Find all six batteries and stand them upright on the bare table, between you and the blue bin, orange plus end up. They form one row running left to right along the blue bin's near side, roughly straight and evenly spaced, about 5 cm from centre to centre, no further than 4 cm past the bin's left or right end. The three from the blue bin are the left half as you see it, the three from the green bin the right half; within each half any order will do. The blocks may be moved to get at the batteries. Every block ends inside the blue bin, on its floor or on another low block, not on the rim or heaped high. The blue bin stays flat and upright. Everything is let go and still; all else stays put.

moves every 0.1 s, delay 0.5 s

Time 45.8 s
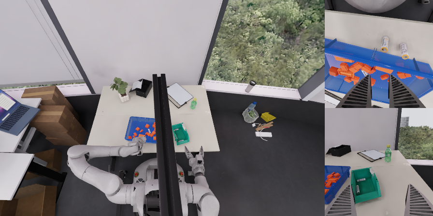C555 R565797369501537593600501499119e543756205 L461823396504583556402515485040e385712327

L516501514491496502500
L518499517492497502500
L512502509494498502500e530490515
L510502507496498503500e530489513
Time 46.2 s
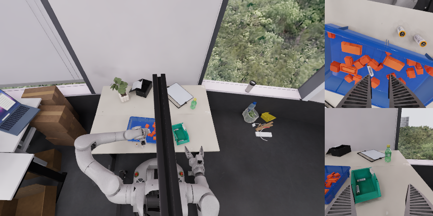C555 R565797369501537593600501499119e543756205 L466821406504591542404515477040e395705336

L510499509497497504500
L510499508498497504500
L509501505498498503500
L508502503498499503500e523493506
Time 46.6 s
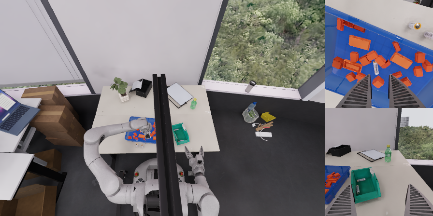C555 R565797369501537593600501499119e543756205 L472822412500595531405511469040e406703344

L507502502498499503500e524490505
L508498505499499502500
L507498506499498502500
L504500503
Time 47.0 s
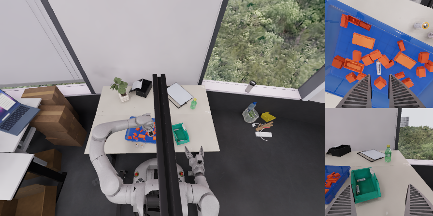C555 R565797369501537593600501499119e543756205 L475822415495596527407505465040e416700349

L504500500e512493501
L502500498e508492500
L502496502
L502497501
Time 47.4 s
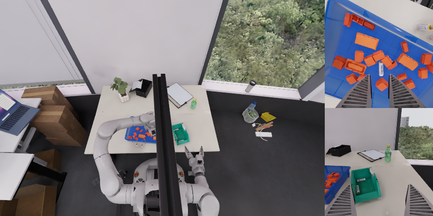C555 R565797369501537593600501499119e543756205 L477823416492597524408502462040e423699351

L502499500
hold
hold
hold
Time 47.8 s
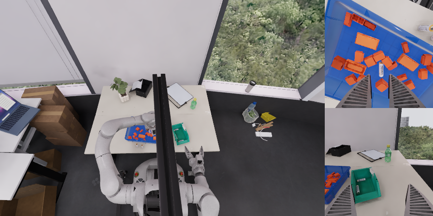C555 R565797369501537593600501499119e543756205 L477824416490597522408499461040e428698351

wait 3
L497513504500500500487
L495525509500500500487
L493532510500500501494
L494533509
L497527505
L499521500
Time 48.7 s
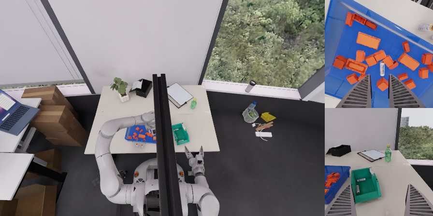C555 R565797369501537593600501499119e543756205 L478824417490597523408500461036e428698352

L500515498
L499512497
L499508499
L500506500e505499500
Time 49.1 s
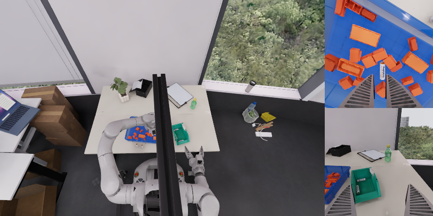C555 R565797369501537593600501499119e543756205 L476835421490597523408500460026e431704353

L500503500500500500482e505498500
L500500501500500500482
L498501501500500500494
L499500501
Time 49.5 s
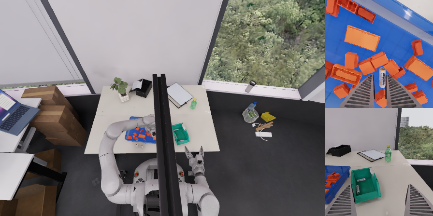C555 R565797369501537593600501499119e543756205 L476840420490597522408499460026e433708354

hold
hold
L499483500
L499466500
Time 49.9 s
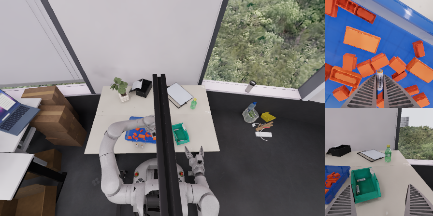C555 R565797369501537593600501499119e543756205 L476842420490597523408499461012e434707354

L501456500
L502455501
L501473501
L501490500
L501499498
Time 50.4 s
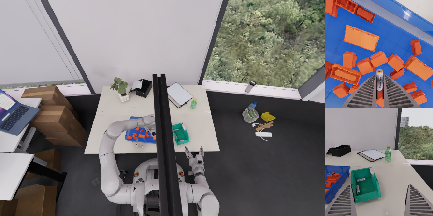C555 R565797369501537593600501499119e543756205 L476838420489597523408499461012e433705354

L501499498
L501499498
L501499498
hold
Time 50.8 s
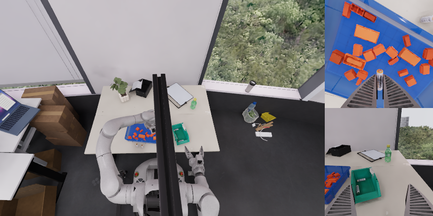C555 R565797369501537593600501499119e543756205 L476825421490597523408500461012e430697352

hold
hold
hold
L496497496496496494490
L493494492493492487490
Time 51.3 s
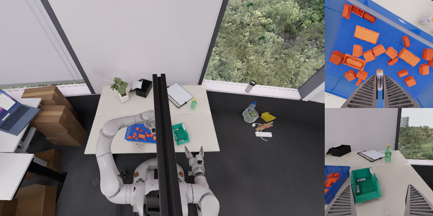C555 R565797369501537593600501499119e543756205 L476825420490597523408499461012e429697351

L488493493492490485490
L485494492492490485490
L484496491493490485490
L484498489492490485490
L484499487492490485490
L483499488492489485504
L482500487493489485500
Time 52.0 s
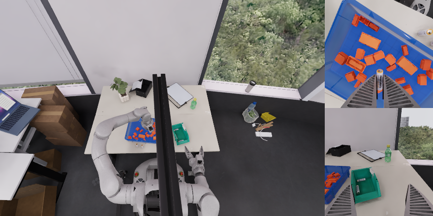C555 R565797369501537593600501499119e543756205 L474822416505599513413510452012e419697349

L482500486493489485500
L482500484493489485490
L481501485493489485490
L481501485493488485504
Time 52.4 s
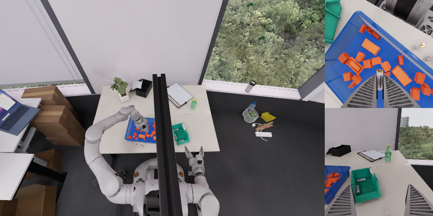C555 R565797369501537593600501499119e543756205 L469820412523597505422521440012e408699344

L481502484493488485500
L480502483493488485500
L479503482493488486490
L479504482493488486490
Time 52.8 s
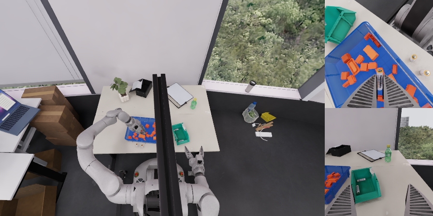C555 R565797369501537593600501499119e543756205 L464819406543590500438530428012e396704337

L480504482493488486504
L480506481493487487500
L480506481492487487500
L480507481492487487490
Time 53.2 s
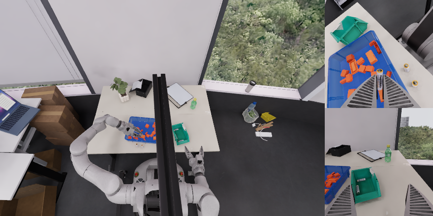C555 R565797369501537593600501499119e543756205 L457817399564576501460534415012e386711329

L480510481492487488490
L480512482492487488504
L481514484492487488500
L482518483491487489500
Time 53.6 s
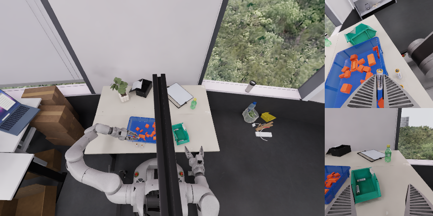C555 R565797369501537593600501499119e543756205 L450817392578562507482532407012e380717321

L482520484491487489490
L483521486491487489490
L485523485491488489504
L489524487491488489500
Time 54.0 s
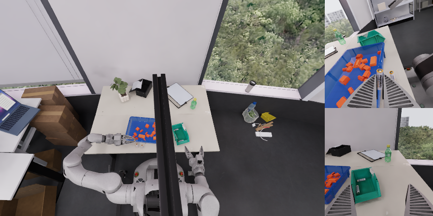C555 R565797369501537593600501499119e543756205 L444817387586548515503526403012e378723316

L490526489490488489500
L496525494494494493490
L501522498497499498490
L504517501499501500504
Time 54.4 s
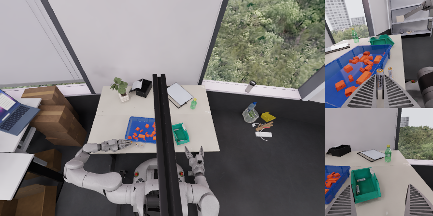C555 R565797369501537593600501499119e543756205 L436823383590533530528511405012e378734313

L502512502
L502511501
L502509500499500501490e503507499
L501509500e502507498
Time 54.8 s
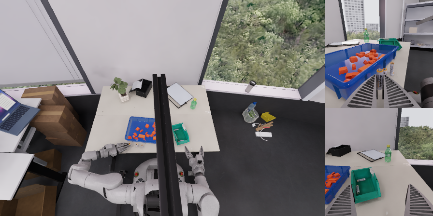C555 R565797369501537593600501499119e543756205 L432830382589524540541498409012e381745313

L500510499499500500504
L501512496
L501511498
L501507499499500501520
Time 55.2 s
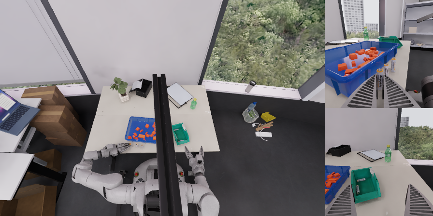C555 R565797369501537593600501499119e543756205 L433834383589524539541498409012e385750315

L501504498499500501520
L501502497499501500514
L500503498
L500503499
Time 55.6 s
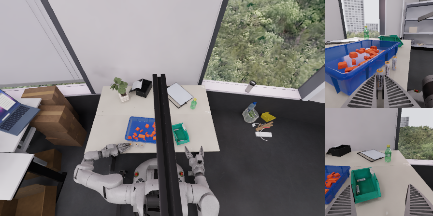C555 R565797369501537593600501499119e543756205 L433836384589524539541498409012e386753315

L500503499
L500502499
L500502498
L500501498
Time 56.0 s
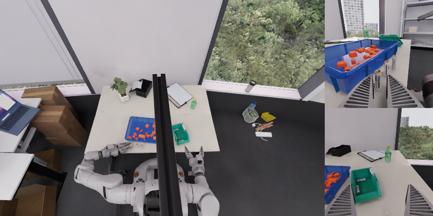C555 R565797369501537593600501499119e543756205 L433837384589524539541498409030e386753315

hold
hold
hold
R495504510498493496460 L493499497
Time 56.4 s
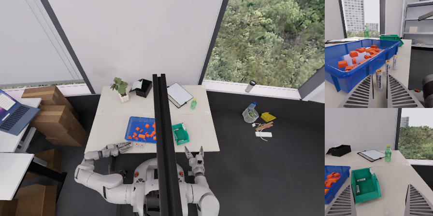C555 R565797369501537593600501499119e543756205 L433837384589524539541498409031e386754315

R490507520496486492460 L487498494
R486505527496484491460 L481488494
R484503529496484491466 L479478493
R485502528496484490476 L475472495
R487503527496485489500 L473473495
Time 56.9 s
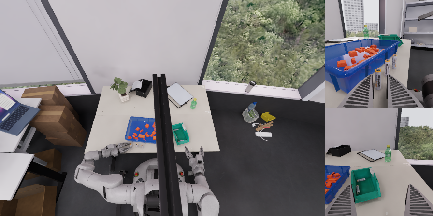C555 R565798369500538593600500500109e545758206 L433837383589525539540497409031e386753315

R491501519498490493500 L480481498
R492501519498491492500 L480480500501499500529e489486487
R489506521496489490500 L476475498501499500529e485481480
R491503518497491492500 L479488490498500500516
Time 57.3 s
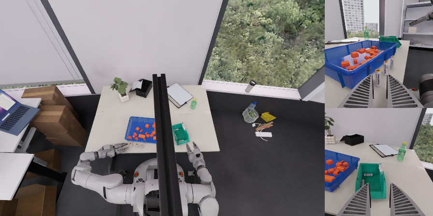C555 R560801376487544589598490519045e558774216 L427833381589525539541497409031e383751313

R491502519497490492500 L490499492
R486507521496487490500 L498503495
R486506525496485487500 L500503495
R487505526495485487500e546484566 L500501498
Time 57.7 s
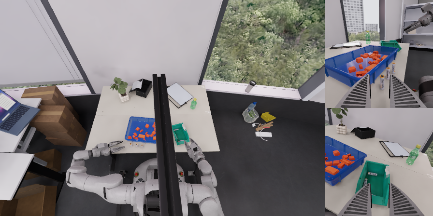C555 R554804385478552583590478538040e577784235 L418822380589524540541499409050e379744309

R490504526496486486500
R493502527497486486500
R492502525496486486500
R494500526496487486500
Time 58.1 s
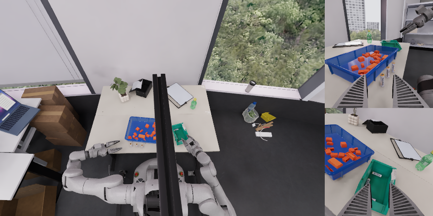C555 R548807392472559575579470553040e591786255 L414820378588526540542498409059e376741304

R497496527497488486500
R498493528497489486500
R499491527498489485500
R501486529499489485500
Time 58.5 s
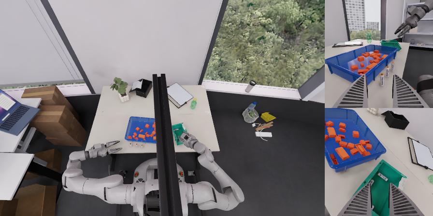C555 R541812400468570564560463571040e606778280 L414820378588526540542497409059e376741304

R501485527499490485500
R498485526499490485500
R496487523499489486500
R497487522499488487500
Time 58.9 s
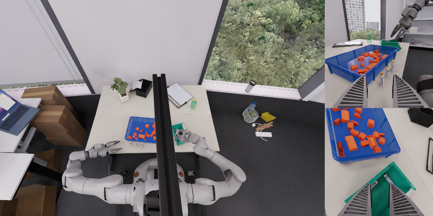C555 R536818404472582550536461585040e611766302 L414820378588526540542497409059e376741304

R498491517498486489500
R499494514498487492500e497475518 Le499502495
R500497510498490494500e499479513 Le499502495
R500495511499492496500 Le499502494
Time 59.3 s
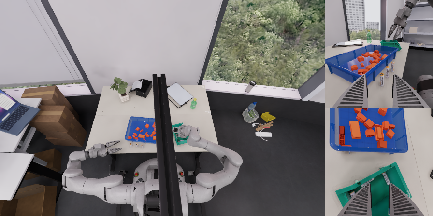C555 R536820410484590541514461591040e608755320 L414820378588526540542497409059e376741304

R500499507499492496500 Le499502494
R502503504499492496500 Le499502494
R501503504498491496500e500485506 Le499503494
R501502503498494497500e500483507 Le499503494
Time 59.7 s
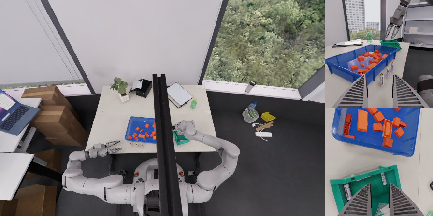C555 R536821413491593535493465593040e606747329 L414820378588526540542497409059e376741304

R499494507 Le499503494
R499495505 Le499503494
Le499503494
Le499503494
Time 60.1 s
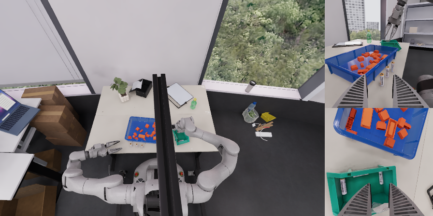C555 R537822415492595531479468592040e605742332 L414820378588526540542497409059e376741304

Le499503494
Le499503494
Le499503494
R495506500500498500478 L500500500500500500500
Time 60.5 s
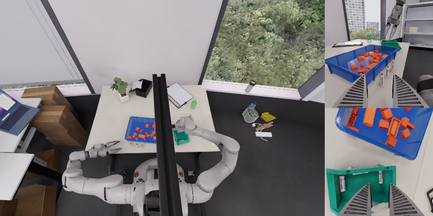C555 R537821416493595530475469592040e605739333 L414820378588526540542497409059e376741304

R491512501500495500478
R493523504500497500491
R497531508
R497535508
R497535508e491511504
R497528506e493508503
R497519505
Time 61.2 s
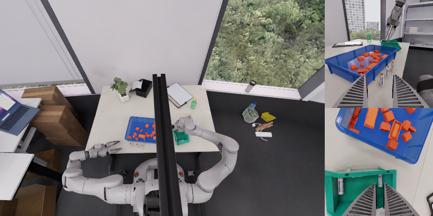C555 R535824417492595530472468591016e604740334 L414820378588526540542497409059e376741304

R498515502
R499514500500499500500
R500510499
R501507498
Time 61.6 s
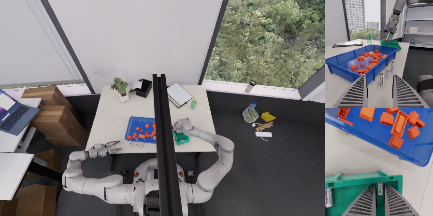C555 R534836421492595531472468591016e600744335 L414820378588526540542497409059e376741304

R501504498
R501503498
R502502495498500499500
R503502491
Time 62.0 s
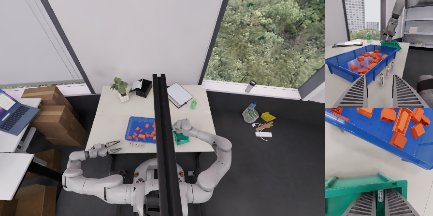C555 R533841422491595531472468591016e599746336 L414820378588526540542497409059e376741304

R503499492
R503496495
R503497500
R502498503
